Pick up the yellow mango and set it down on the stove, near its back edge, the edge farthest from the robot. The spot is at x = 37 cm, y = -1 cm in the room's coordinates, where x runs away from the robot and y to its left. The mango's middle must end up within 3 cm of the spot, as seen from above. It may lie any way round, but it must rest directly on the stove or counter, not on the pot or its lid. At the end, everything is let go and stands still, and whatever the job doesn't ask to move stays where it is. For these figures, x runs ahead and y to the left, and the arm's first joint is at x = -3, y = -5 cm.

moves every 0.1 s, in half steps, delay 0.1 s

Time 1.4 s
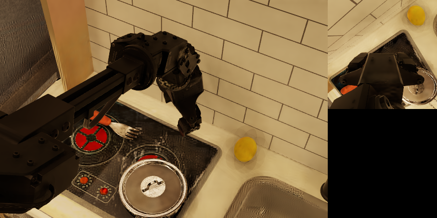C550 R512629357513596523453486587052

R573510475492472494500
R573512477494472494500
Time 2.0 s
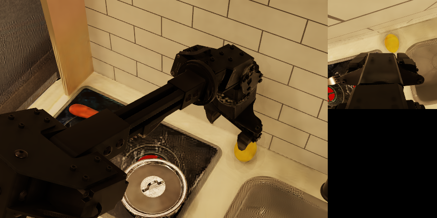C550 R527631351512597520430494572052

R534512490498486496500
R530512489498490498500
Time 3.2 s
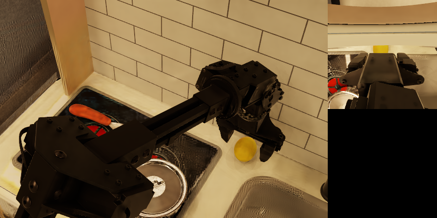C550 R533636349510598517416499554052

R504502506
R502502504
R502502502
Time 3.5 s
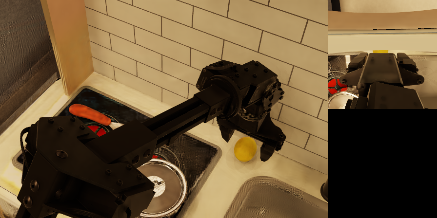C550 R533637349510598517416499554052

hold
hold
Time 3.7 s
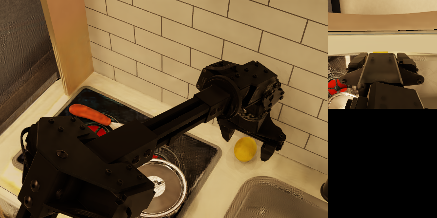C550 R533637349511598518416499554052

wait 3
R496514506
R496522510
R494528508
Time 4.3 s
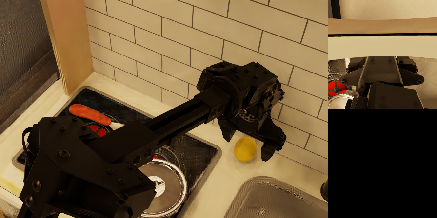C550 R534639349511598518416500554052

R492524508
R492514506
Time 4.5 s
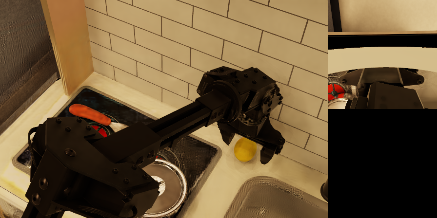C550 R534641350511598518415500553052

R492514506
R494514506
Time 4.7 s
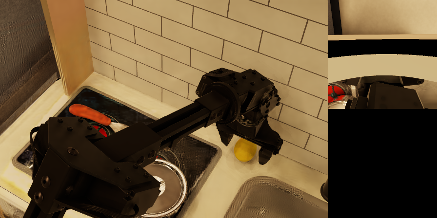C550 R533641350511598518415500553052

R494518506
R494518506
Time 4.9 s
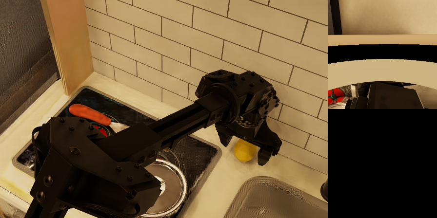C550 R533643351511598518415500553052

R496514506
R496506504
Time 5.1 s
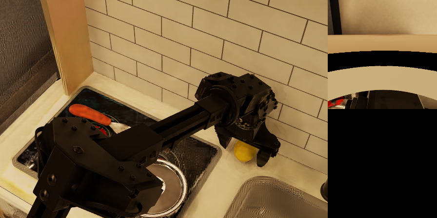C550 R533644351511598518415500553052

R496502502
R496500504
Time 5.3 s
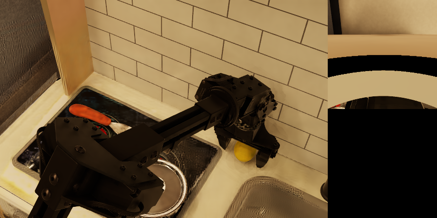C550 R533645351511598518415500552052

R496500504
R496500504
R496500502
hold
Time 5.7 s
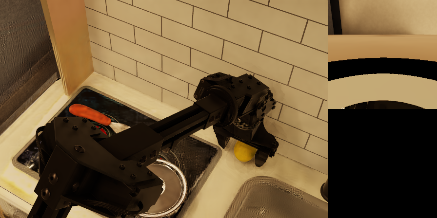C550 R533645352511598518415500553052

hold
hold
R500500500500500502460
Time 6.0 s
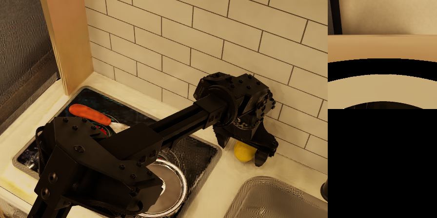C550 R533645352511598518415500553052

R500500500500500500460
R500500500500500500461
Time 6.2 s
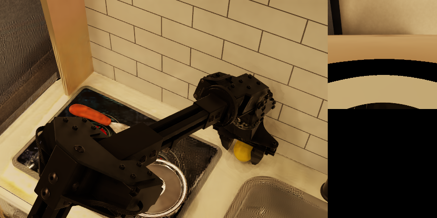C550 R533645352511598518415500553035

R500502498500500502470
R500502500500498500470
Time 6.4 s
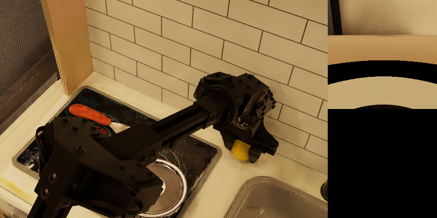C550 R533645352511598518415500553030

R500500498500498500470
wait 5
R498484498
R498470494
R484456499500510500490
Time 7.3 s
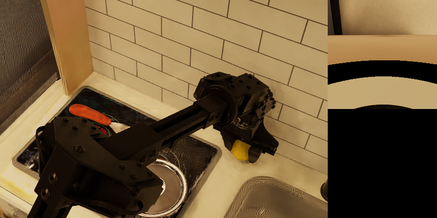C550 R533644352511598518415500553030

R470446503500518500490
R450450510502526498490
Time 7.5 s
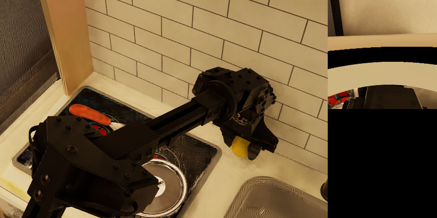C550 R531639352511598518419498559030

R439464515500530498490
R431476517500530498490
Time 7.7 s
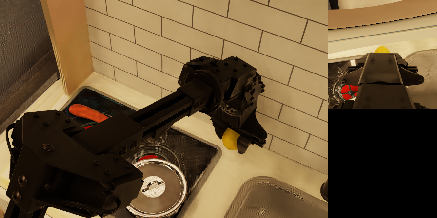C550 R527637352512598516425498567030

R429482517500532498490
R431490517500532498490
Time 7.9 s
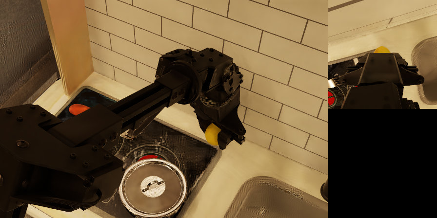C550 R521636353514598513435499576030

R431494519500530498490
R433506517500530498490
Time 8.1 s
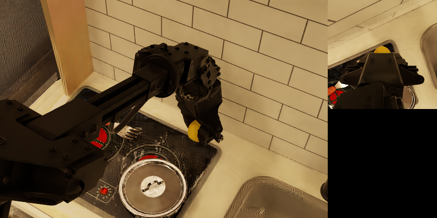C550 R515635354516598511446499584030

R439510517500528498490
R456508512500516498490
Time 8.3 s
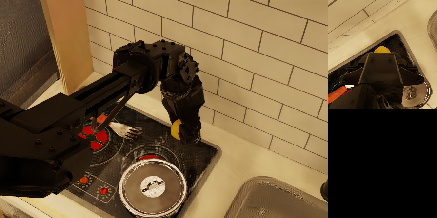C550 R509637356517598509457500590030

R468512507500508498490
R476518505500508498490
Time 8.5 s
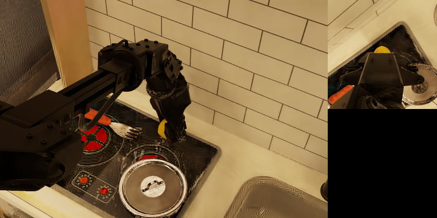C550 R505638357518598508462500593030

R480518503500508498490
R482516503500506498490
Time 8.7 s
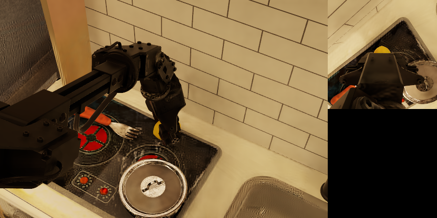C550 R503639357519598508466499594030

R484514501498504498490
R490510502
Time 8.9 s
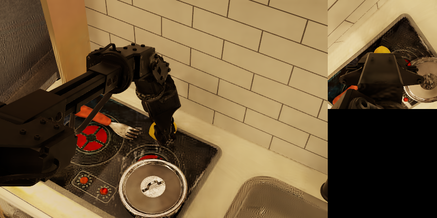C550 R502640358519598508468499595030

R494514500
R496516500
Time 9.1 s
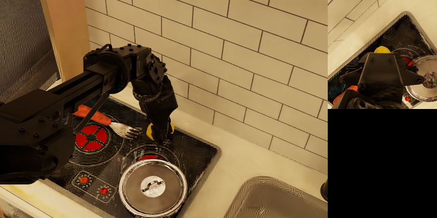C550 R501641358520598507469499595030

R496518498
R496518498
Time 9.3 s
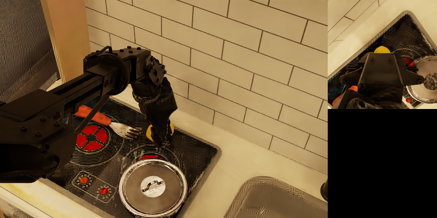C550 R501642358520598508469499595030

R496512498
R496508498
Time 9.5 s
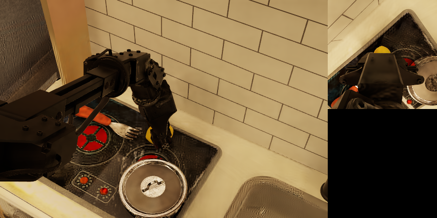C550 R501643358520598507469499595030

hold
hold
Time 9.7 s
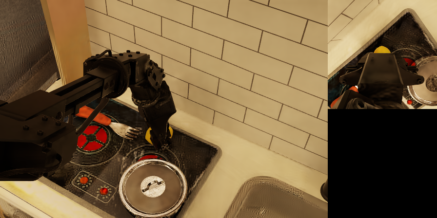C550 R501643358520598507469499595030

R498504498
hold
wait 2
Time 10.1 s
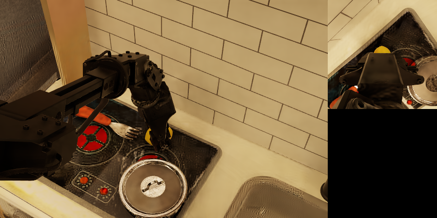C550 R501644358520598507469500595030

hold
R500498500500500500523
R500498500500500500523
R500488500500500500519
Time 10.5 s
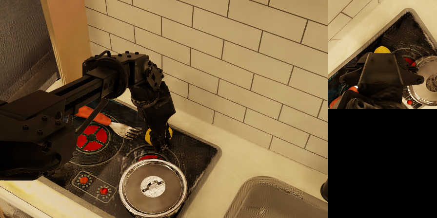C550 R501644358520598507468500595048

R500478500
R500450502
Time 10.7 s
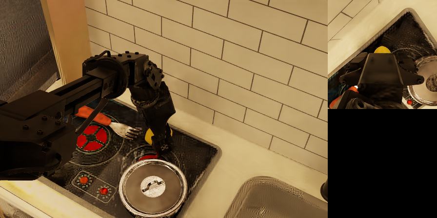C550 R500644358520598507468500595051

R500428502
R502408506
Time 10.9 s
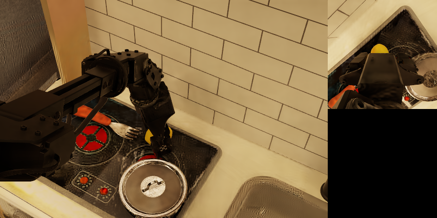C550 R500641356519598503469503595051

R502400506506500500500
R500434506
